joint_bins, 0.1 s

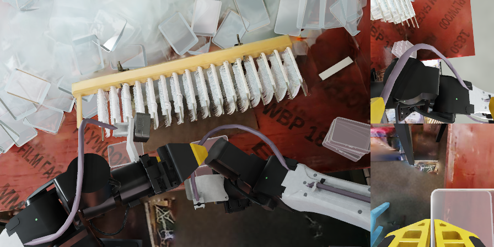R joints 61 96 53 -21 -12 -40, 145 36 51, 1 49 -87, 97 22 14, 2. L joints -51 40 41 -18 11 -74, 158 66 289, 45 -85 -28, -8 -35 94, 93. Camera -4 -4 933, 32 12 -94, 4 -99 -12

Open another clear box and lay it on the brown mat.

128 128 128 128 127 128 0 128 128 128 128 128 128 254
